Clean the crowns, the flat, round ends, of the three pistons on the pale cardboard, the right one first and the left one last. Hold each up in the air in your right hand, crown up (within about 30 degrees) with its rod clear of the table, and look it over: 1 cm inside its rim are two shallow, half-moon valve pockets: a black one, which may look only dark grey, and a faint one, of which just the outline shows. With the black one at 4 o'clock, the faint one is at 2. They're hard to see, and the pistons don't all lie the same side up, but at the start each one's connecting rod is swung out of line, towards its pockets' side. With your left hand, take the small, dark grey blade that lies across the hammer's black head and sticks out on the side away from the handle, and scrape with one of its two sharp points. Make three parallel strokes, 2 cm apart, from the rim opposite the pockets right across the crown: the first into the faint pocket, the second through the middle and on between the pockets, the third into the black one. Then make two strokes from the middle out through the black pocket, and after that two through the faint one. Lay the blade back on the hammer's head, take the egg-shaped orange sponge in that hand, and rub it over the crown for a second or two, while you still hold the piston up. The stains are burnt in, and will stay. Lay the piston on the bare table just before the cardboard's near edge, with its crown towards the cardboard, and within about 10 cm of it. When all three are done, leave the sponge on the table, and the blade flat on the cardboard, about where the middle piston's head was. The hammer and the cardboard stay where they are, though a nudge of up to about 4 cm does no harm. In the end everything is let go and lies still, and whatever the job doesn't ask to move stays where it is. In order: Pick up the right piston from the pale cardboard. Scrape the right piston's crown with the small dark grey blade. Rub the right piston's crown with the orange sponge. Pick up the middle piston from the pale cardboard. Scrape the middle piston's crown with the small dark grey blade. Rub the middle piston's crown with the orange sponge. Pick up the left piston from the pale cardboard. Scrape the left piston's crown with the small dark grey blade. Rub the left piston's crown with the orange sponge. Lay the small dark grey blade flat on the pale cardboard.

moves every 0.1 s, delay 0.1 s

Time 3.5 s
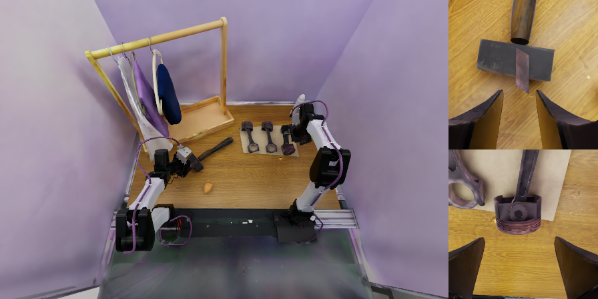C561 R593725380495596529599501513086 L454733354554558560575499434040

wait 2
R499504500
R498508501
R498520503
R497530506
R496537509
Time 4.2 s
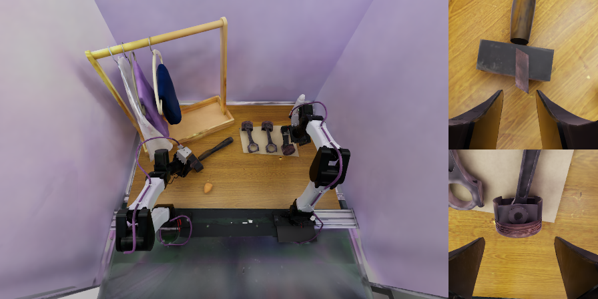C561 R593729380495596528599501514086 L454733354555558560575499433040

R496539513
R497534516503501500500
R499529518504502500500
R500519515504502500500
R500512512504502500500
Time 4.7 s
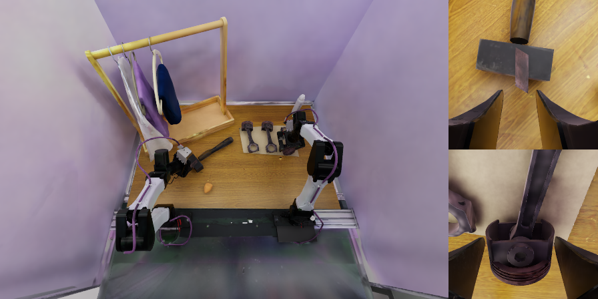C561 R592743382495596526599501515086 L454734354555558560575499433040

R500505508503502500500
R499501506502502500500
R499501503
R499501502
R499500502
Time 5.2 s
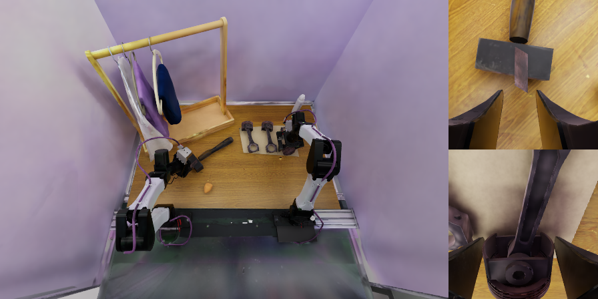C561 R592746384495596528599501515086 L454734354555559560575499433040

R500499502
R500499502501502500460
R500499501501502500460
R500500501501502500460
R500500501500501500460
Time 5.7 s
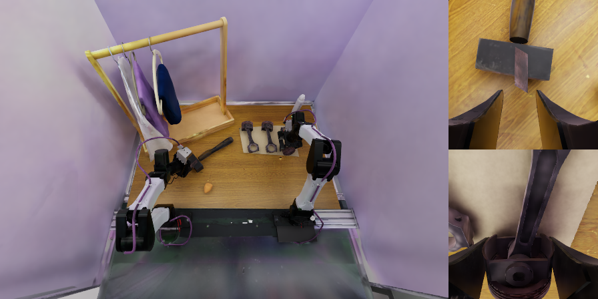C561 R592746385495596528599501514071 L454734354555559560575499433040

R500499501500501500460
R500500501500500500460
R500495501
R500490502
R499476507502500500490
R498461512504500500490
R498441520507500501490
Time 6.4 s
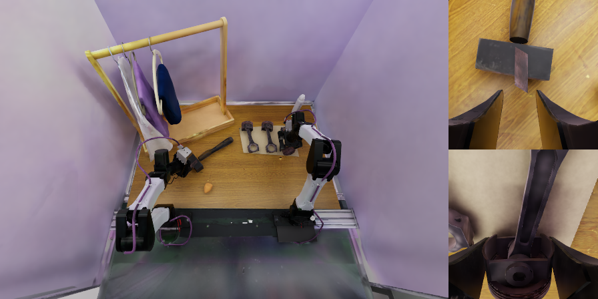C561 R592745384495596527599501513071 L454734354555559560575499433040

R498424529512500501490
R500432531514499500490
R499424531516499501490
R498418526514499501490
R497426520512499501490
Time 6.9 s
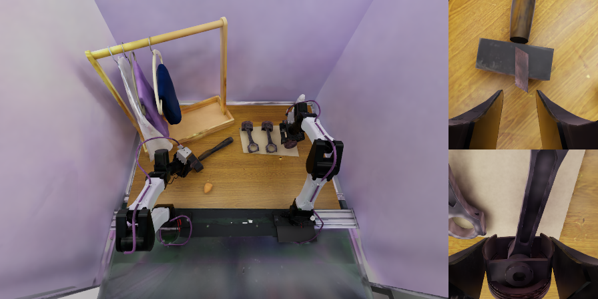C561 R591732389495596529599501512071 L454734354554559560575499434040

R496419521514499501490
R495420516513500501490
R488424503510504502490
R482428497511508502490
R474447484509514503490
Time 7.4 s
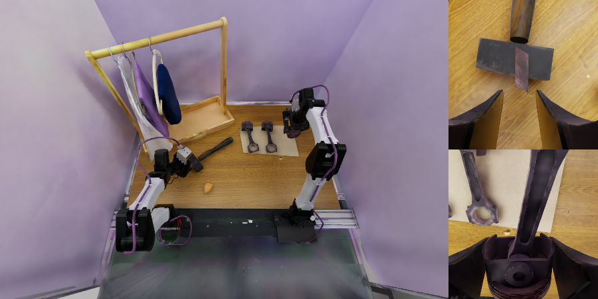C561 R589712394495593535600502510071 L454734354554559560575499434040

R470457472508518503490
R476457473511518502490
R479456472513520501490
R481457475514522501490
R484462480514521500490
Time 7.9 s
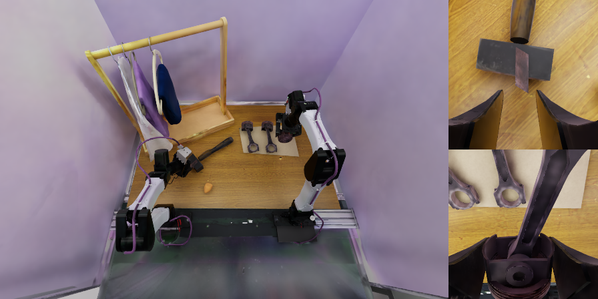C561 R576709383497595531600505493071 L454734354554559560575499434040

R481466478514522501490
R480468477513523501490
R484469480513522501490
R483468479513523501490
R484470476512524501490
